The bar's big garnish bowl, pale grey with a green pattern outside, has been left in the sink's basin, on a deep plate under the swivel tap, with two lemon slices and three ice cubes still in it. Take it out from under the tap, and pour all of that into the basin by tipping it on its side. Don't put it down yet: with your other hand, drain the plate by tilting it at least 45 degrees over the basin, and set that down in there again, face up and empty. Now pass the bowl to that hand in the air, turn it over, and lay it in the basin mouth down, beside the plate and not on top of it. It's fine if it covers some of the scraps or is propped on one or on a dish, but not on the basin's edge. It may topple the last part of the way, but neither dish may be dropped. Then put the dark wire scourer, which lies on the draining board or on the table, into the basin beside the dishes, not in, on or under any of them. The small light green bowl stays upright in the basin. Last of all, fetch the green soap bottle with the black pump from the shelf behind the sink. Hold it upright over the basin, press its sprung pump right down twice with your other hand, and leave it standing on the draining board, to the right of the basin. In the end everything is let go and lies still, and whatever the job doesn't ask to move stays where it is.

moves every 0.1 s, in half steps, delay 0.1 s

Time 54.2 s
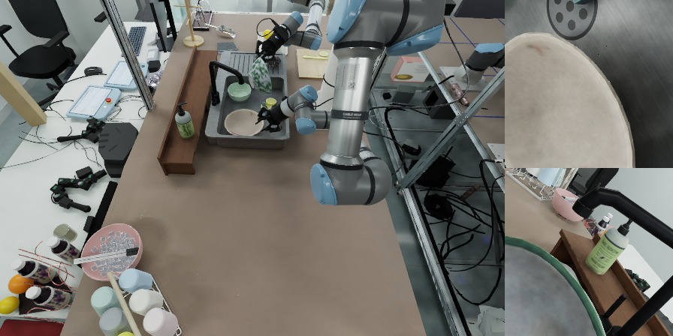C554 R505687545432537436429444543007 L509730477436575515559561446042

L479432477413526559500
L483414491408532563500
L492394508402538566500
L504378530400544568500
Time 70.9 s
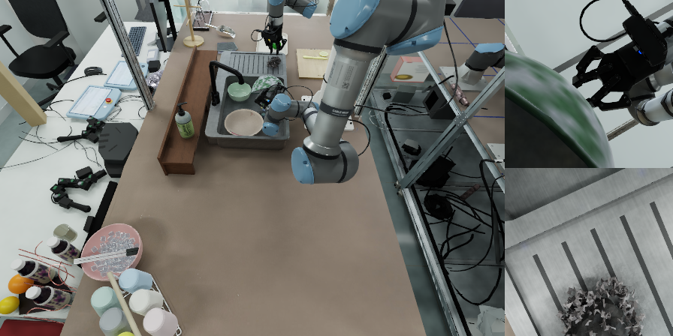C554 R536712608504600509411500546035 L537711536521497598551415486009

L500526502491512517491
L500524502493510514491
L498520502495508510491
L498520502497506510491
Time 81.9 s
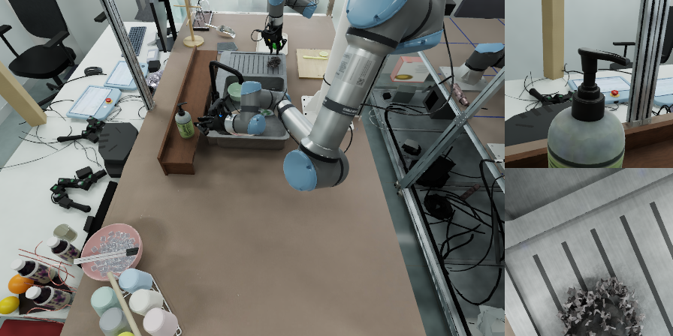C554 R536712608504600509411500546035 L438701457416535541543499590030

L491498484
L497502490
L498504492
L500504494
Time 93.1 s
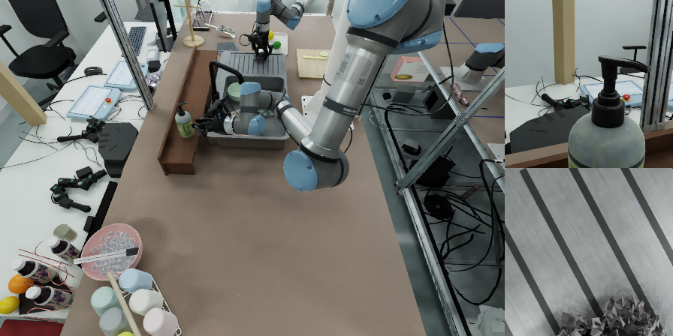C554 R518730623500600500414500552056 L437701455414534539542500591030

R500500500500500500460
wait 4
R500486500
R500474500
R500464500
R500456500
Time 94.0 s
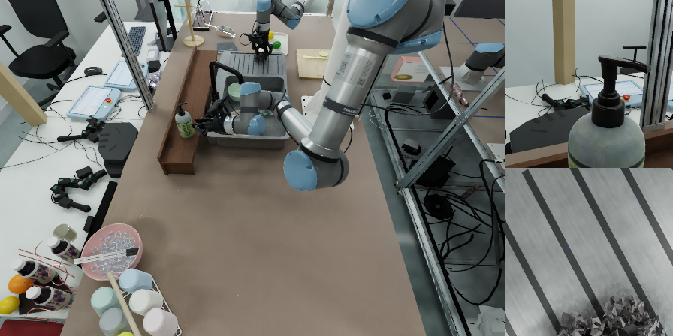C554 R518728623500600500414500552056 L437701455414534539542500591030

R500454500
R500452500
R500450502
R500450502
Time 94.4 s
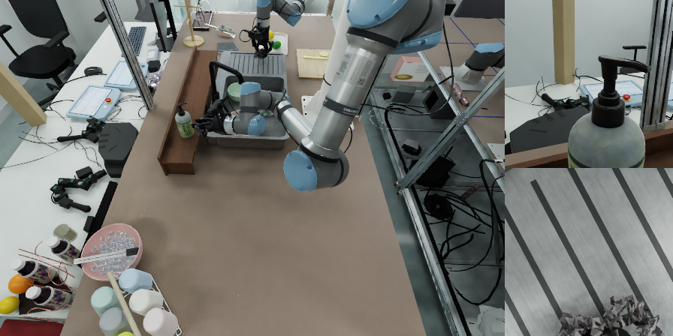C554 R518723623500600500414500552056 L437701455414534539542500591030

R500450502
R500450500
R500450500
R500450500
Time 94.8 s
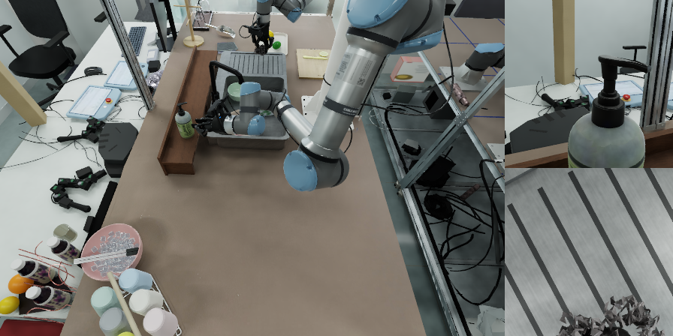C554 R518716623500600500415500552056 L437701455414534539542500591030

R500450500
R500450500
R500462500
R500474500
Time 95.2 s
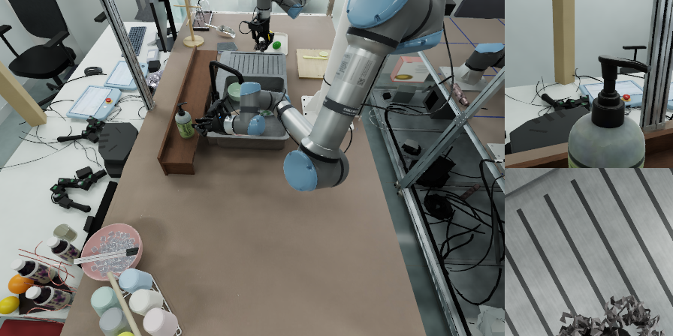C554 R518711623500600500415500552056 L437701455414534539542500591030

R500484500
R500492500
R498496500
hold
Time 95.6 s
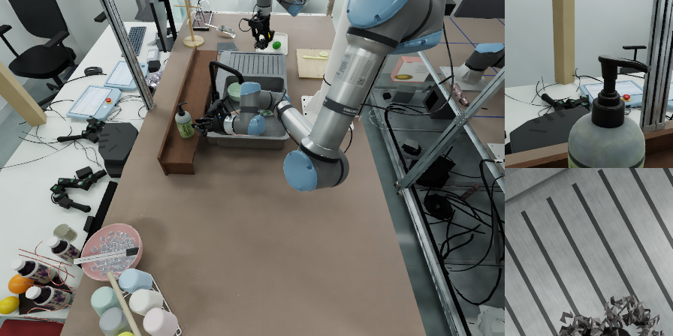C554 R518709623500600500415500552056 L437701455414534539542500591030

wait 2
R497508488
R488520459498506500490
R475536411496512500490
R465554352494520500490
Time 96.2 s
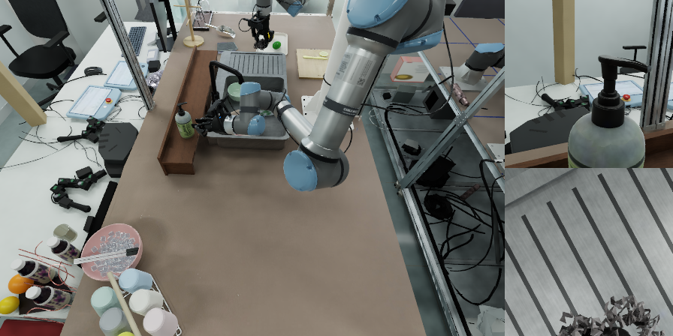C554 R517709621500600500415500552056 L437701455414534539542500591030

R460568288490528501490
R462574224488536499490
R473558269490530499490
R486554226486534499490
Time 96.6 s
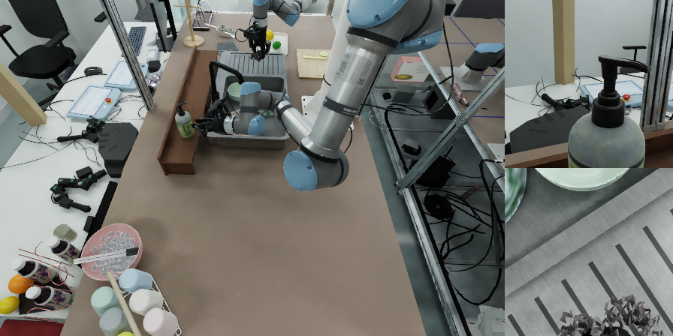C554 R512716599499600497421502561056 L437701455414534539542500591030

R494536296490524499490
R509532245486530497490
R526524196484536495490
R527516246488530495490
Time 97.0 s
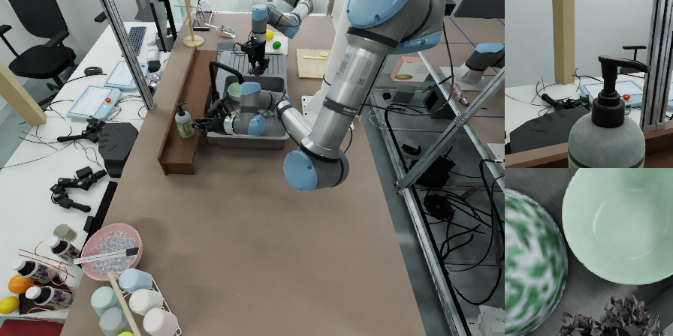C554 R511722566499600491430506571056 L437701455414534539542500591030

R545504207486536493490
R540498283490526495490
R556486252486530493490
R571472235485532491490
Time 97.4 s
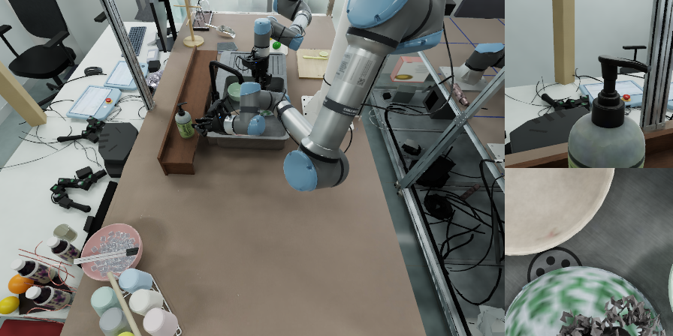C554 R515723535500599485440512579056 L437701455414534539542500591030

R562474286488526493490
R570466284487526491490
R567462310489524491490
R557466344492520492490
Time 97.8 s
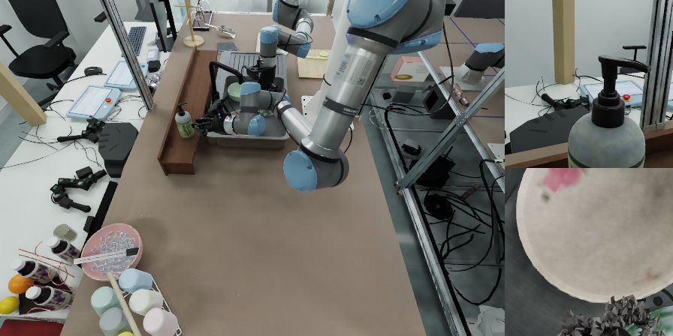C554 R522720511501598480449518584056 L437701455414534539542500591030

R542474391494514494490
R528484432496508496490
R516492465
R509498481
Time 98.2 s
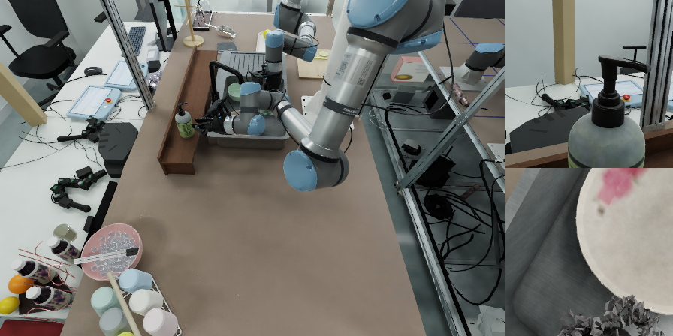C554 R527716496503597477455521587056 L437701455414534539542500591030

R506500492
R504502496
R504502498
hold
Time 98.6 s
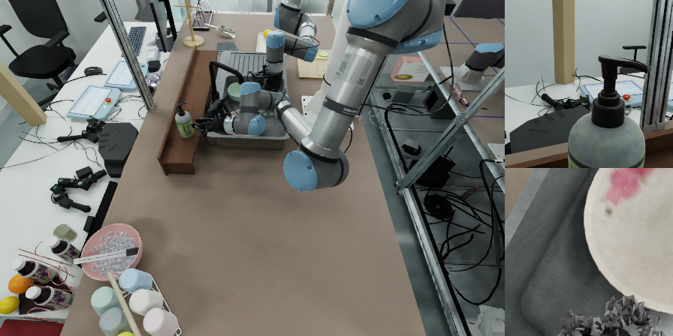C554 R528716494503597477456522587056 L437701455414534539542500591030

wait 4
R500510494
R499520488
R499530482
R499536476
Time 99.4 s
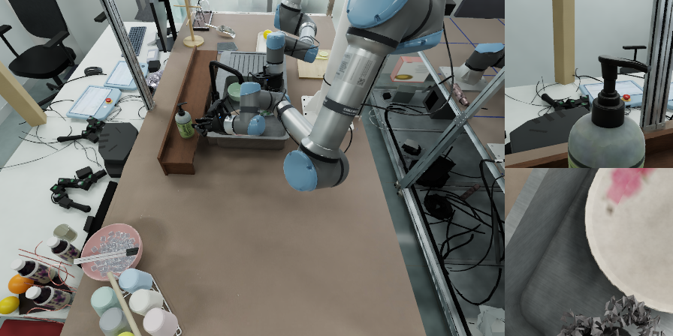C554 R528717493503597477456522587056 L437701455414534539542500591030

R498538474
R500540474
R500540474
R500540474
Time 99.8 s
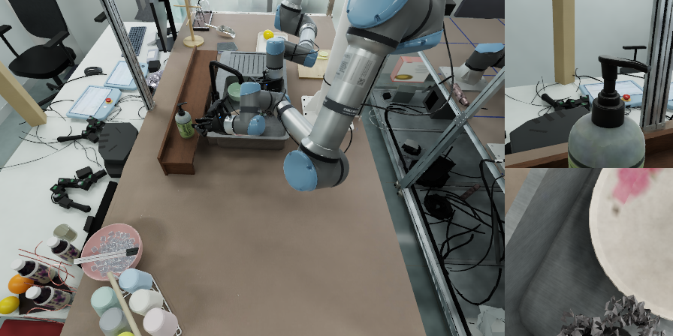C554 R528722491503597477456522587056 L437701455414534539542500591030

R500540472
R500540472
R500542472
R500542472
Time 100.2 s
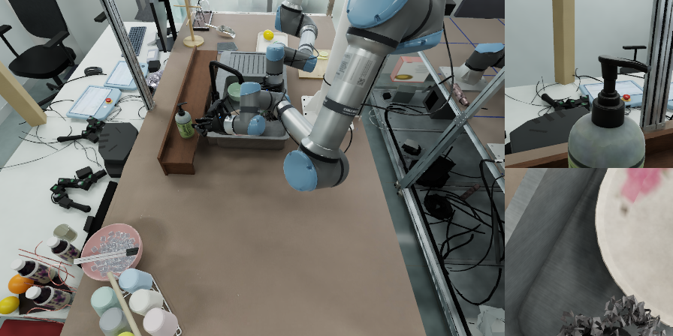C554 R528727487503597477456522587056 L437701455414534539542500591030

R500542472
R500542472
R500542472
R500540474
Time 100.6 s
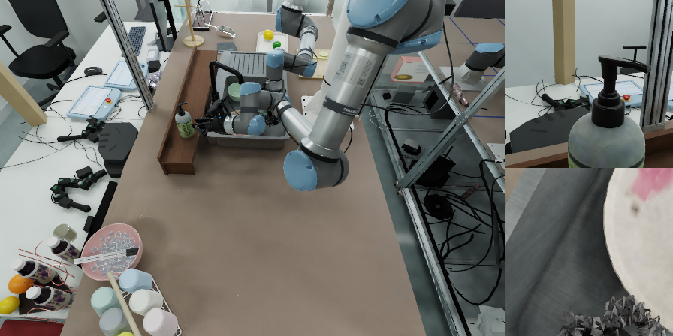C554 R528732484503597477456522587056 L437701455414534539542500591030

R500540474
R500538474
R500538474
R499534476
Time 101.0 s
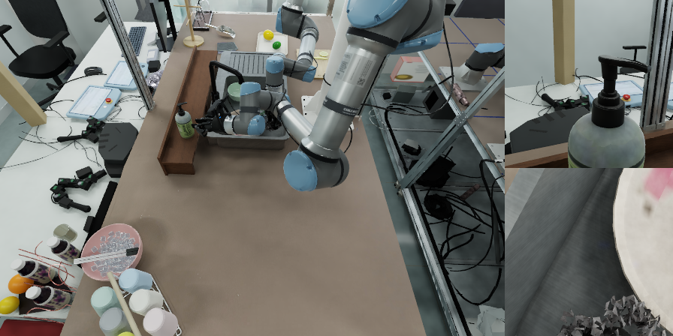C554 R528737481503597477456522587056 L437701455414534539542500591030

R499532478
R499530480
R499526482
R501524484
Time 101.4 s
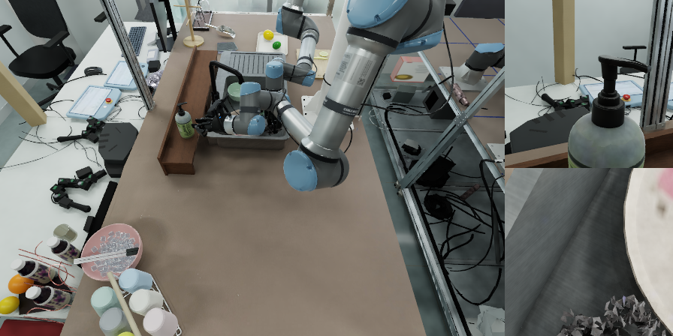C554 R528741479503597477456522587056 L437701455414534539542500591030

R501520484
R501518486
R499516488
R499516488
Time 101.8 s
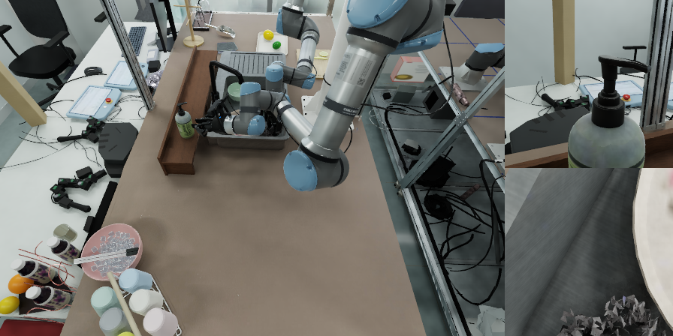C554 R528744477503597477456522587056 L437701455414534539542500591030

R499514490
R499512490
R500510492
R500508492
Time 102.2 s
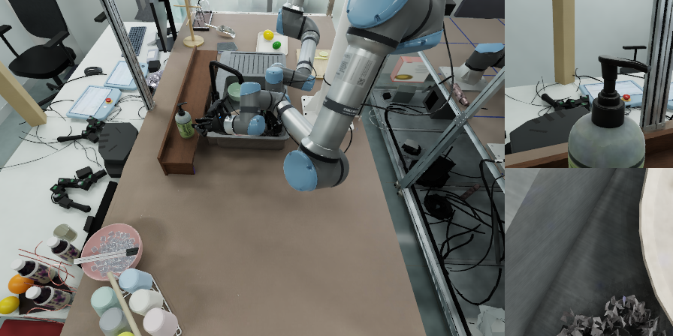C554 R528746476503597477456522587056 L437701455414534539542500591030

R500508494
R500506494
R500506494
R500506494
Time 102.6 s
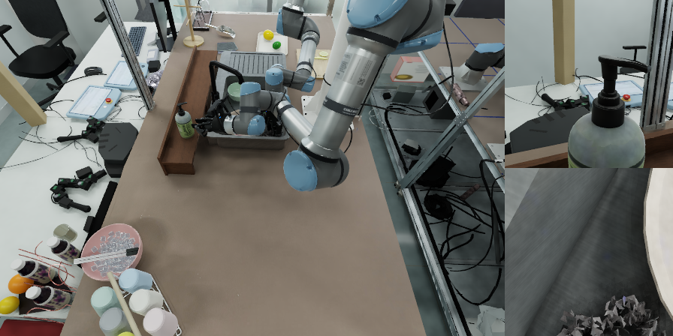C554 R528747475503597477456522587056 L437701455414534539542500591030

R502506494
R502506494
R502506494
R500506494
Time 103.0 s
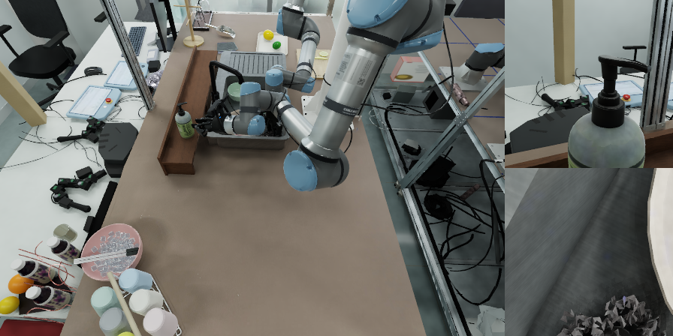C554 R528748475503597477456522587056 L437701455414534539542500591030

R500506494
R500506494
R500506494
R500506494
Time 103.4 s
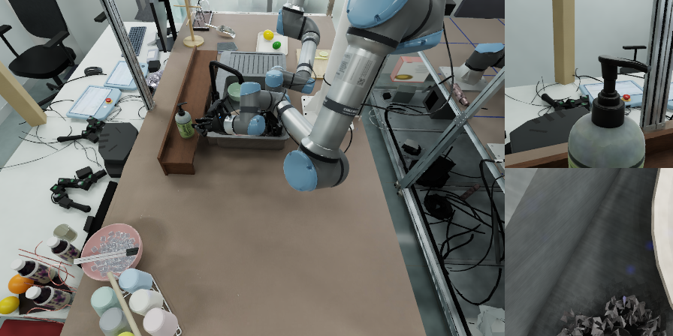C554 R528748474503597477456522587056 L437701455414534539542500591030

R500504496
R500502496
hold
hold
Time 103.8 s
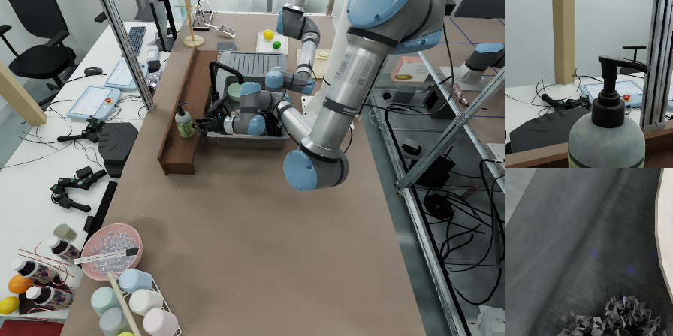C554 R528749474503597477456522587056 L437701455414534539542500591030

hold
R500498498500500500517
R500498498500500500517
R500496500500500500517
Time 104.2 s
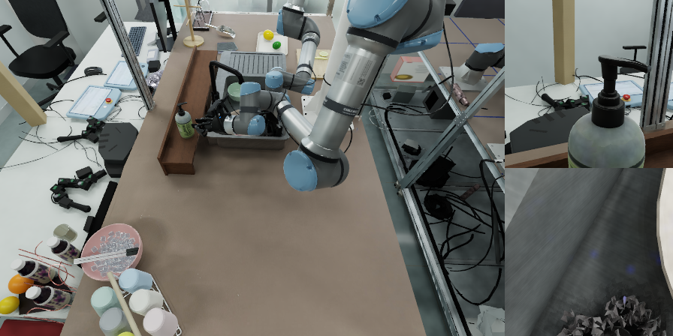C554 R528749474503597477456522587056 L437701455414534539542500591030

R500496500500500500517
R500486502500500500517
R500478504500500500505
R500466506
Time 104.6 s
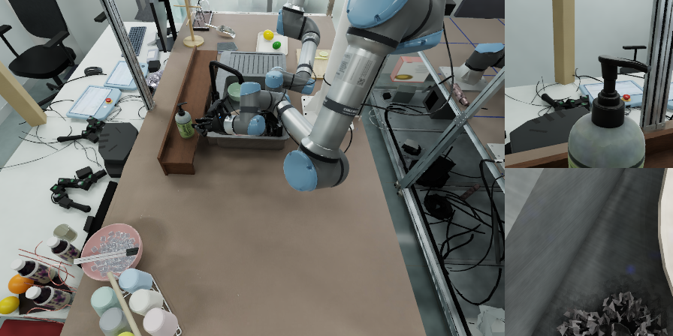C554 R528748473503597477456522587073 L437701455414534539542500591030

R498462508
R499456510
R497454510
R497454510
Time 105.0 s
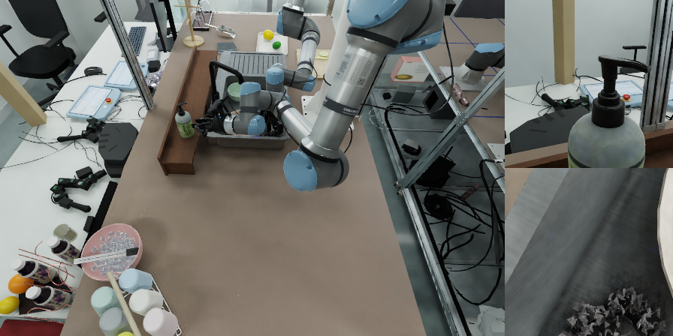C554 R529743474503597477456522587073 L437701455414534539542500591030

R497456514
R497456516
R499458520500500500460
R499458524500500500460
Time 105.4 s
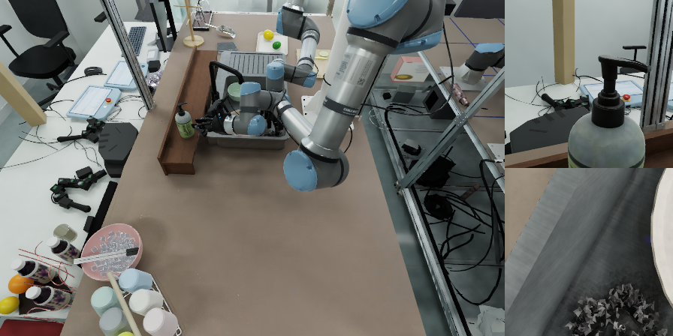C554 R529738475503597477456522587073 L437701455414534539542500591030

R501460524500500500460
R502462528
R502464532500500500460
R502464534500500500460
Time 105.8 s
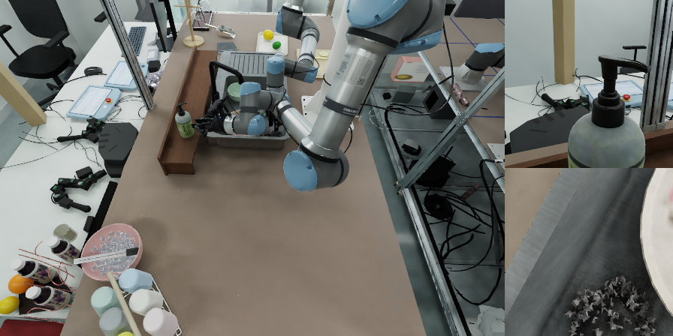C554 R529733477503597477456522587042 L437701455414534539542500591030

R504464536500500500465
R504464538500500500467
R504464538500500500471
R504464540500500502482
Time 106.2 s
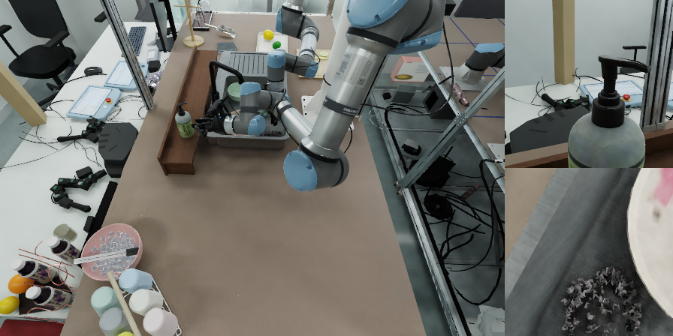C554 R530728481503597476456522587006 L437701455414534539542500591030

R504466536502500502495
R504468536
R502468536
R502466538
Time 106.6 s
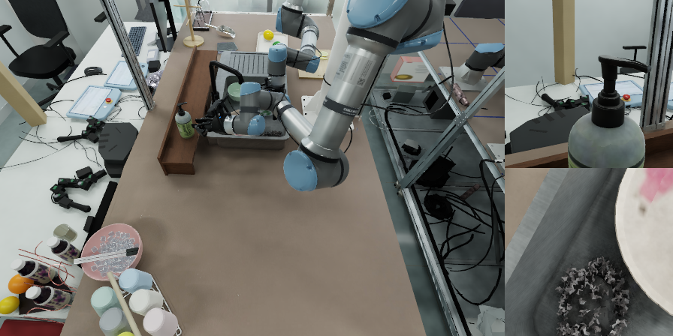C554 R531724485502597477456522587000 L437701455414534539542500591030

R502466538
R502474530
R501484522
R501490514
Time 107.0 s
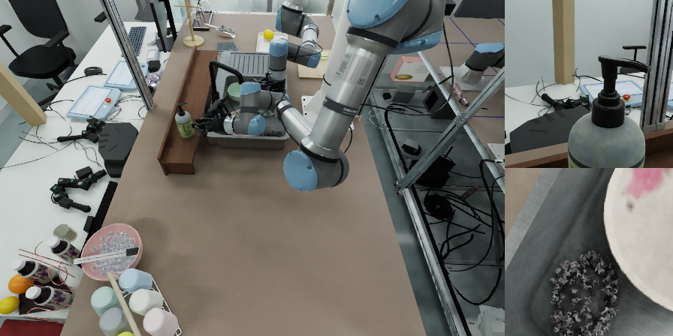C554 R531720489502597477456521587000 L437701455414534539542500591030

R499496510
R498498506
R498500506
R498500504
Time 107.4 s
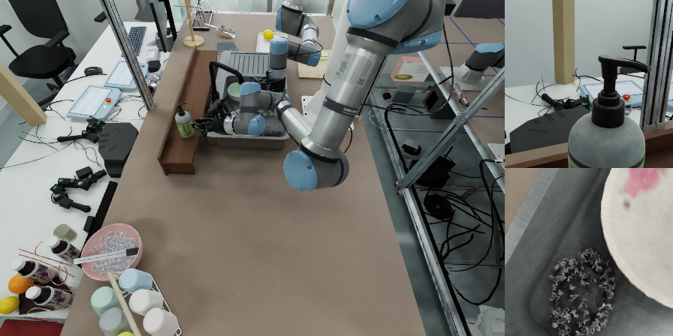C554 R531720489502597477456521587000 L437701455414534539542500591030

hold
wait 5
R498496496498496500500
R496490494496490502500
R492482492494484506500
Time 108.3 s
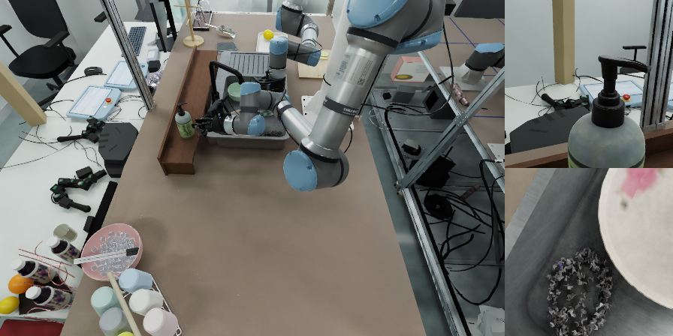C554 R531720490502597477455521587000 L437701455414534539542500591030

R485474489492476508500
R483464485491468513500
R479456483489460517500
R475448479487454521500
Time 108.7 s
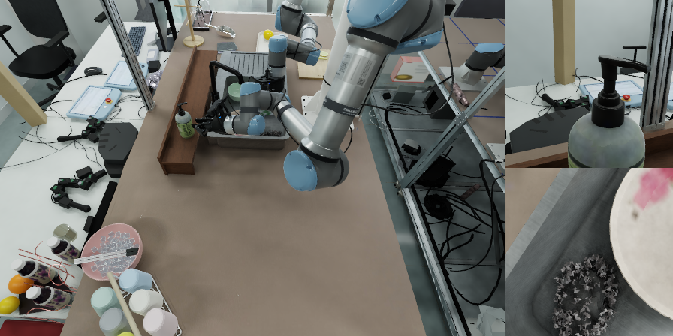C554 R529717489501597475445522581000 L437701455414534539542500591030

R473440476485448523500
R468434474484442527500
R466428474482436531500
R466422472482432533500
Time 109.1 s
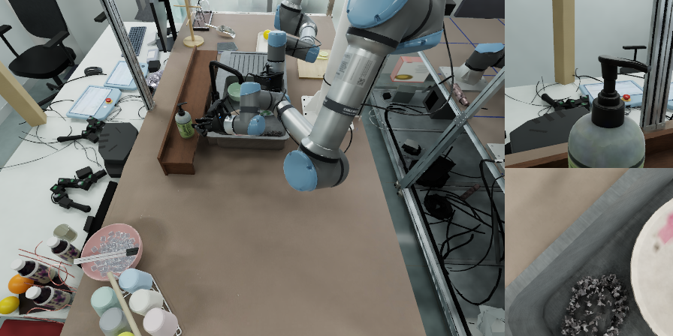C554 R526711487499595470429520568000 L437701455414534539542500591030

R464416472482428537500
R464410472482426541500
R464406474483424545500
R464400474483422547500
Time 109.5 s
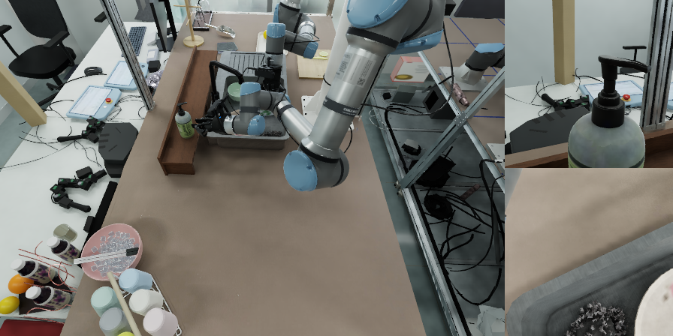C554 R522701483494592461408511539000 L437701455414534539542500591030

R465398476483420551500
R465394476485420553500
R465392478485420557500
R467392478485420559500
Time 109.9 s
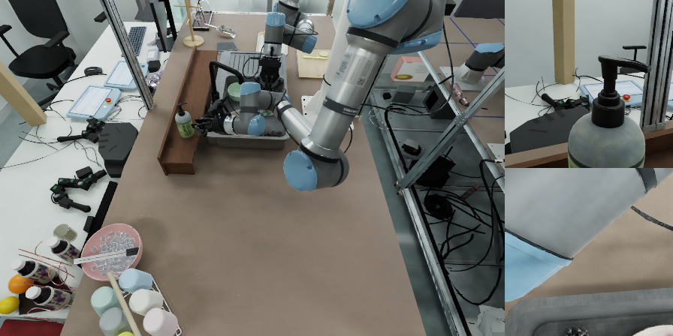C554 R518690481491588453401495510000 L437701455414534539542500591030

R469392480488422561500
R471392482488424563500
R473392486490426563500
R475392487490428563500
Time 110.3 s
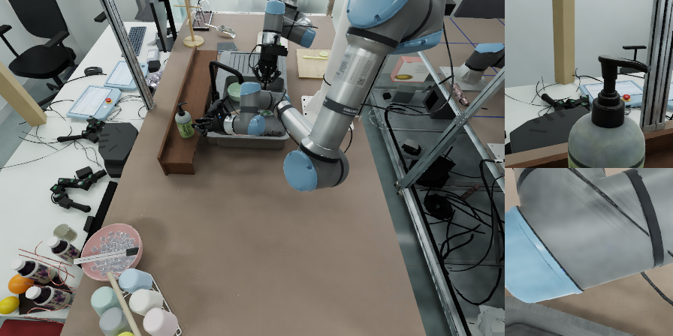C554 R514676478486581444409468476000 L437701455414534539542500591030

R477394489492432563500
R479398491492436563500
R482402493494440562500
R484406493493444560500
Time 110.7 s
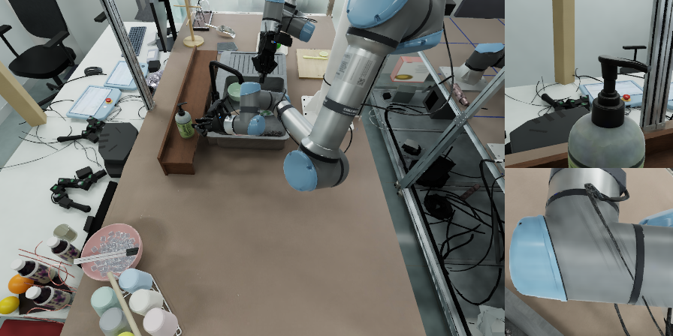C554 R511664477483575436430445454000 L437701455414534539542500591030

R484412495495448556500
R486418497495452554500
R488424497497456548500
R492432498497462544500
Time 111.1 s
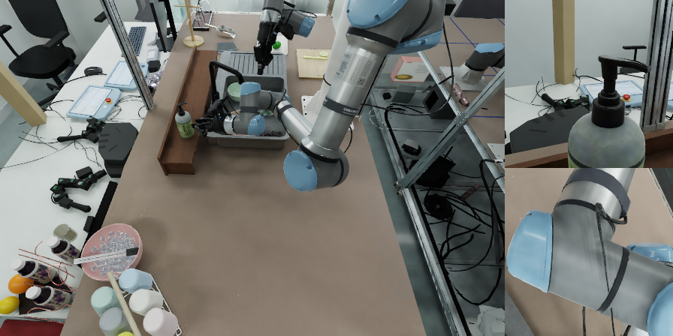C554 R509654477480570431456431443000 L437701455414534539542500591030

R494440498498466538500
R496450498498472532500
R496460498498478526500
R498470500499486520500
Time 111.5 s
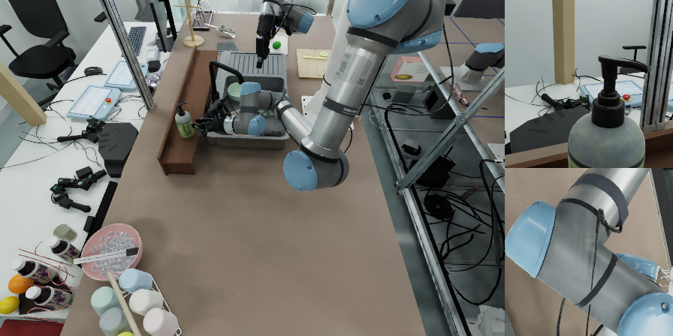C554 R508648477479566428475425438000 L437701455414534539542500591030

R498478500499490512500
R500486500498494508500
R500490498
R500494498
